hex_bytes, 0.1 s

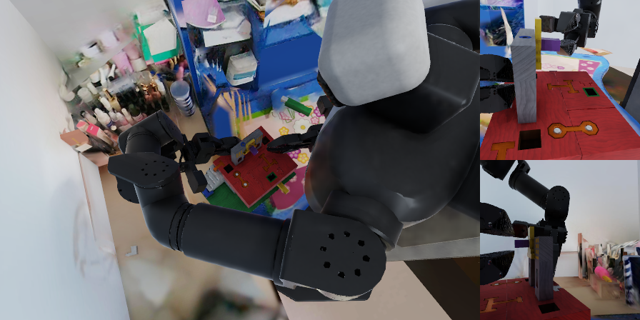R 90 818 339, -98 -1 -20, -1 100 0, 19. L 5 875 369, 84 47 28, -39 87 -31, 0. Camera 1000, 0 94 34, 100 0 0

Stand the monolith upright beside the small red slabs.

800800800800800800CB77FF7F18127FF8237FFFFF
